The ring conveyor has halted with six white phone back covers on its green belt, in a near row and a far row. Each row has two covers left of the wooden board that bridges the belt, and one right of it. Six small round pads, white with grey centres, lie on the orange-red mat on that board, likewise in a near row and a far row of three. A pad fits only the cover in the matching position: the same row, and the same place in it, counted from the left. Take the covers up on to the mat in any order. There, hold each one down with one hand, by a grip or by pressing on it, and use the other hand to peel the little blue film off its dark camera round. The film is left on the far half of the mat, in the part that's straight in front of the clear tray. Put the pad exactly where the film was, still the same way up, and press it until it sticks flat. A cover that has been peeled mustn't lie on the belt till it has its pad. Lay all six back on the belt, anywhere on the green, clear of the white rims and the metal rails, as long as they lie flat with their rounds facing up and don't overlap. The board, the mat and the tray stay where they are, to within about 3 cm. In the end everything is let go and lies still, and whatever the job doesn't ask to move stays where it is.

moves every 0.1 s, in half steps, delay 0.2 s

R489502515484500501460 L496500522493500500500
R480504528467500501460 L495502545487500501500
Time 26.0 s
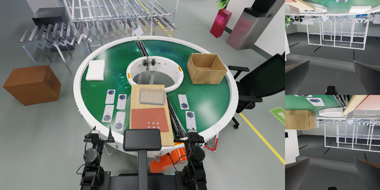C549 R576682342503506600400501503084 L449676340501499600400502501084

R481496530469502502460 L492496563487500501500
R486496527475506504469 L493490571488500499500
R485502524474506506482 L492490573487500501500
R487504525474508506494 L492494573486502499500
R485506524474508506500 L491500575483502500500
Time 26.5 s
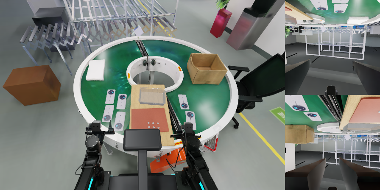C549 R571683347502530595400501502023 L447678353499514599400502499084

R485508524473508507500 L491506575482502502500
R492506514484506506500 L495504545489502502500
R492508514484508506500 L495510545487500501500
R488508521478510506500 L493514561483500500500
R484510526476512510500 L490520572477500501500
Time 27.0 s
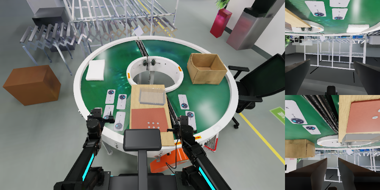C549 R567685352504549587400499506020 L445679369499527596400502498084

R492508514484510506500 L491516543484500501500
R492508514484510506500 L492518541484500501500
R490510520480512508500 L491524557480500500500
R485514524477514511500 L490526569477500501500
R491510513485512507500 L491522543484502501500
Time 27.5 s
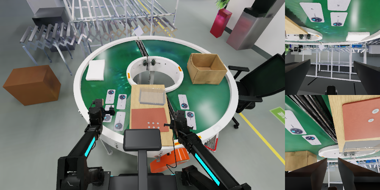C549 R563687357507563577401496512020 L444681383498539592400502497084

R489510512485512507500 L491526540483500500500
R489512519481516509500 L491530557480500500500
R486516522477518511500 L489536566476500500500
R492512511485514507500 L492530539482500502500
R489514512485514507500 L492534536482500502500
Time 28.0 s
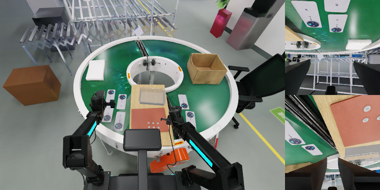C549 R559690362509575566403492522020 L442685398498552585400502496084

R487514518481516509500 L490540552479500502500
R485518521480520510500 L487548562474500501500
R490514510485514507500 L492538536482500502500
R491514509485516507500 L489544532482500502500
R487514515483520510500 L489550546478500499500
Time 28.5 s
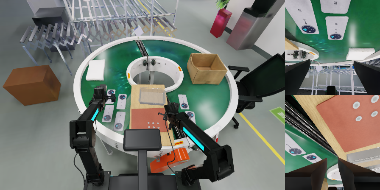C549 R556693367511583555407490534020 L440691410498564577400502496084

R484518518482522512500 L487562552474500501500
R491514509487516508500 L490550527480500500500
R491514509487516508500 L492556521480500500500
R489514515484520508500 L492566531478500499500
R486518517481524509500 L490582535474498501500
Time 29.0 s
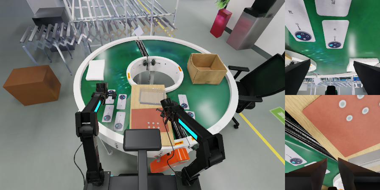C549 R553696371511589544412488547020 L439699421498573568400501496084

R493514507487518505500 L492564514480500500500
R494512505488518506500 L496564502482500502500
R491512513486522509500 L496574505483500500500
R488516516483526510500 L496594505480500500500
R494514505487518505500 L500572497483500500500
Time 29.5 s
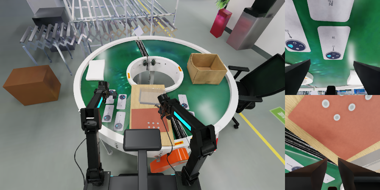C549 R549697375511593534420488559020 L437711427497581558400501495084

R491514509484524506500 L501534496492500501500
R486514519480534510500 L500512500
R482518522478540514500 L498512499
R483518517476540512500 L498512499
R491514506483528507500 L498512499
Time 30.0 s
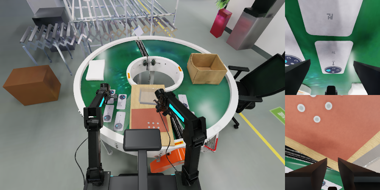C549 R544699382508597522435488575020 L437721427497585552400500494084

R494512501484526506500 L498510499
R493510507484526506500 L498508499
R491512509484526506500 L498506499
R498512499486518502500
R501510496489516502500
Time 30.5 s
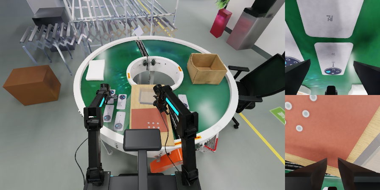C549 R540701387504599511454492588020 L437722427497586551400500494084

R500508500489518502500
R498510503488518503500
R497512500486518502500
R498510499486518502500
R502510494487512501500
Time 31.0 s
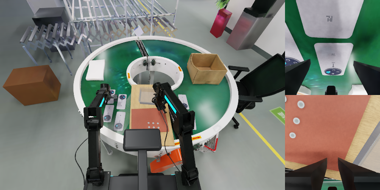C549 R538701390500600506465494594020 L437722427497586551400500495084

R504510491491506499500
R507510490492504497500
R506510492494504498500
R506510492494502498500
R506510492495502496500
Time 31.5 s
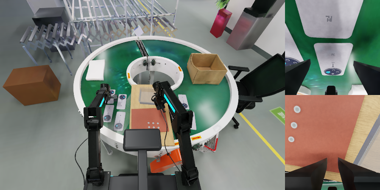C549 R537701390499600503471497596020 L437722427497586551400500495084

R505508494
R505506496
R504504498
R503502500
hold
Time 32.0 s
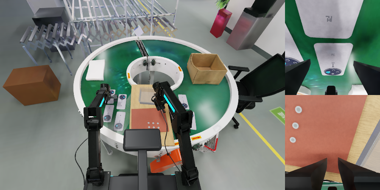C549 R538702390499600501471499596020 L437722427497586551400500495084

hold
hold
hold
L500506500
L500512497
L500516497
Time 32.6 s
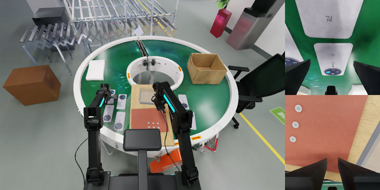C549 R538702389500600501472499596020 L437722427497586551400500495084

L498514499
L500512500498500499500
L502512501
L501508498
L501504498
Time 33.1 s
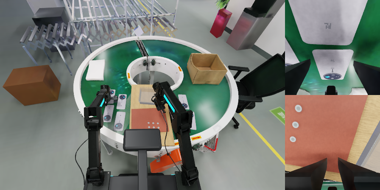C549 R538702389500600501472499596020 L437726427497586551400500494084

hold
hold
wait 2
L501500498500500500474
L501502498500500500474
L502500501500500500485
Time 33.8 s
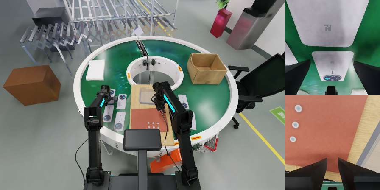C549 R538702389500600501472499596020 L437726427497586550400500494079

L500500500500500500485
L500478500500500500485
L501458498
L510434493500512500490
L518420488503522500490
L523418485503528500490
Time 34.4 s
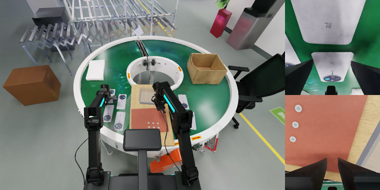C549 R538702390500600501472499596020 L437725426497587549400500494074

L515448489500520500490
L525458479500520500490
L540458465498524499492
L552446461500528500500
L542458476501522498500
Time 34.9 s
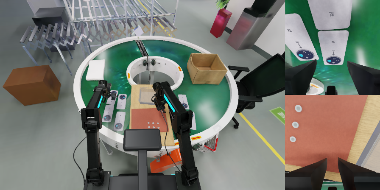C549 R538702390500600501472499596020 L441709422505587550401499511059

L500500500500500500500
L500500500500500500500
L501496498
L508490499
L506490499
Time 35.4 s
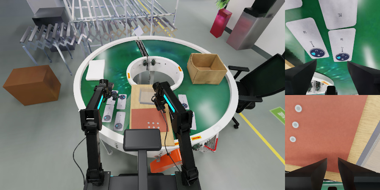C549 R538702390500600501472499596020 L446705419509587549402499520059

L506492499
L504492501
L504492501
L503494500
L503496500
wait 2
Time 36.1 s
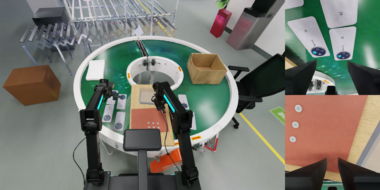C549 R538702390500600501472499596020 L447704419510586550402499521059

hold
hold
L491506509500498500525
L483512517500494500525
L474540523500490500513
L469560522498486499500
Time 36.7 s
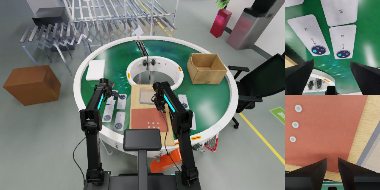C549 R538702390500600501472499596020 L446703420510586550402499521075

L470556521500486500500
L480544515502488501500
L487536511502490501500
L491534509502492501500
L491530506500492500500
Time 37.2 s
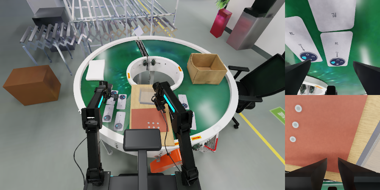C549 R538702390500600501472499596020 L442712424507586550401500515082

L494524505502494501500
L494522505502494501500
L494522505502494501500
L494520505
L493522503
